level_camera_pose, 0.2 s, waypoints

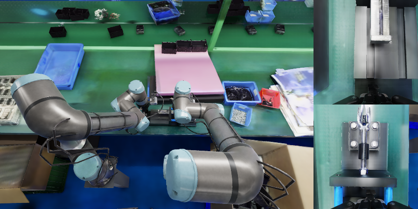R 118 954 454, -2 100 0, -1 0 -100, 0. L -70 1000 493, 12 99 -1, -2 -1 -100, 0. Camera 1039, 0 87 49, 100 0 0
R529738364498600500499500400000 L483750373512599499498499400000

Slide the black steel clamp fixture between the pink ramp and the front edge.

R532739363500600500498500400000 L486750373514599500498500400000
